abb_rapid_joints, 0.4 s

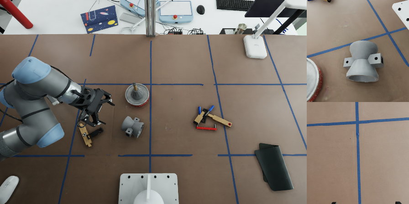R joints 92 -102 100 -87 139 1, 400 -827 210, 3 9 -100, -5 -99 -9, 88. L joints -38 -111 -98 -128 -135 32, 381 178 127, -18 -44 -88, -94 35 1, 88. Camera 227 -15 696, 35 -1 -94, -1 -100 1
T_ROB_R: MoveAbsJ [92.4,-101.9,99.5,-87.4,139.4,0.7], vmax, fine, tool0;
T_ROB_R: g_MoveTo 87.6;
T_ROB_L: MoveAbsJ [-38.4,-110.5,-98.0,-128.2,-134.7,32.3], vmax, fine, tool0;
T_ROB_L: g_MoveTo 87.6;

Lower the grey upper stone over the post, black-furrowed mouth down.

T_ROB_L: MoveAbsJ [-38.6,-113.3,-92.2,-137.1,-139.4,31.8], vmax, fine, tool0;
